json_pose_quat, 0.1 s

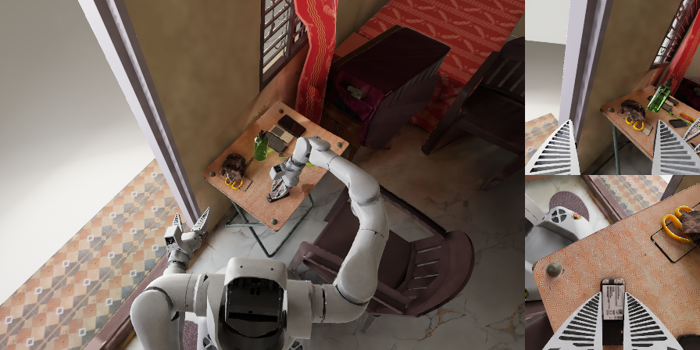R 534 -54 38, -15 31 -94, 89 45 0, 31. L 340 266 195, 93 1 -37, 13 -95 29, 119. Camera -123 -3 1322, 50 1 -86, 7 -100 3
{"right": {"position": [0.534, -0.054, 0.038], "rotation": [0.148, -0.518, -0.838, -0.091], "gripper": 0.031}, "left": {"position": [0.340, 0.266, 0.195], "rotation": [0.086, 0.815, 0.137, 0.557], "gripper": 0.119}}

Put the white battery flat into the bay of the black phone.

{"right": {"position": [0.534, -0.052, 0.034], "rotation": [0.150, -0.518, -0.837, -0.092], "gripper": 0.027}}
